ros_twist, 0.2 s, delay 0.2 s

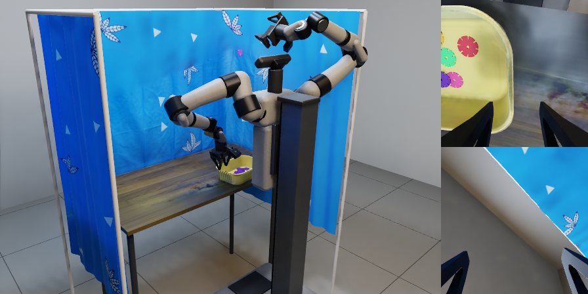R 99 -35 736, 99 0 12, 9 68 -73, 89. L 253 55 97, 2 -11 -99, -15 98 -12, 45. Camera -1081 1152 824, 73 -59 -34, -63 -78 0

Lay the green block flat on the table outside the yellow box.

right_twist: {linear: {x: 0.003, y: -0.002, z: 0.000}, angular: {x: 0.00, y: -0.01, z: -0.01}}
right_gripper: {position: 0.089}
left_twist: {linear: {x: 0.000, y: 0.000, z: 0.000}, angular: {x: 0.00, y: 0.00, z: 0.00}}
left_gripper: {position: 0.046}
